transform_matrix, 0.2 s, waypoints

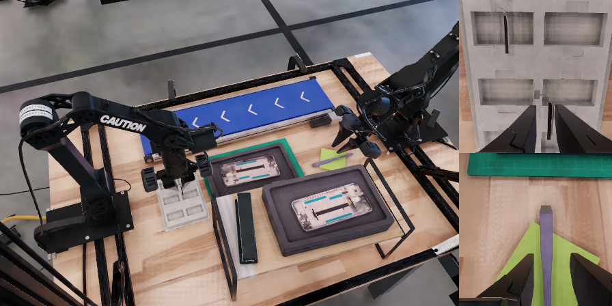R -23 -225 69, 1 59 -81, 100 -1 1, 22. L 0 246 58, 0 0 -100, -1 -100 0, 10. Camera -526 279 894, 57 -19 -80, -32 -95 0
right matrix: -0.003 1.000 0.014 -0.023 0.809 -0.006 0.588 -0.225 0.588 0.013 -0.808 0.069; gripper: 0.022
left matrix: 1.000 -0.014 -0.002 0.000 -0.014 -1.000 0.003 0.246 -0.002 -0.003 -1.000 0.058; gripper: 0.010

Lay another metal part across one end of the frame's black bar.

right matrix: -0.002 1.000 0.012 -0.023 0.811 -0.005 0.585 -0.225 0.585 0.011 -0.811 0.069; gripper: 0.023
left matrix: 1.000 -0.013 -0.003 0.001 -0.013 -1.000 0.002 0.208 -0.003 -0.001 -1.000 0.073; gripper: 0.000
